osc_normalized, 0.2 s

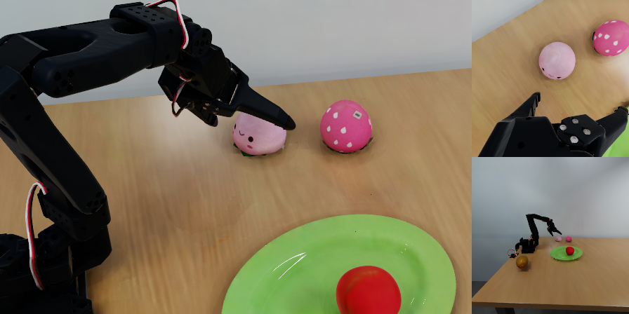R 179 132 66, 32 26 -91, 78 -62 9, 87. Camera 81 -331 459, 17 71 -68, 97 -23 0

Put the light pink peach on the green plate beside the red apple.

[0.080, 0.192, -0.011, 0.159, 0.126, -0.329, -0.49]
